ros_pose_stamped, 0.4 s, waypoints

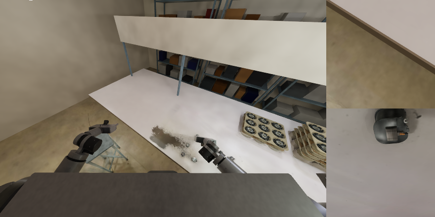R 458 -350 100, 55 -15 -82, 23 97 -2, 56. L 508 421 244, 75 -1 -66, -1 -100 1, 78. Base. Camera 80 -1 890, 69 0 -72, 0 -100 1
right_pose: {position: {x: 0.4575, y: -0.3500, z: 0.1000}, orientation: {x: 0.107, y: 0.949, z: -0.044, w: 0.293}}
right_gripper: {position: 0.0556}
left_pose: {position: {x: 0.5076, y: 0.4212, z: 0.2441}, orientation: {x: 0.910, y: -0.002, z: 0.414, w: 0.005}}
left_gripper: {position: 0.0780}
base: {forward: 0.0000, left: 0.0000, turn_left: 0.000}

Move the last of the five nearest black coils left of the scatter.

right_pose: {position: {x: 0.3219, y: -0.4058, z: 0.0627}, orientation: {x: 0.325, y: 0.900, z: -0.106, w: 0.269}}
right_gripper: {position: 0.0558}
left_pose: {position: {x: 0.5075, y: 0.4213, z: 0.2440}, orientation: {x: 0.911, y: -0.002, z: 0.413, w: 0.005}}
left_gripper: {position: 0.0767}
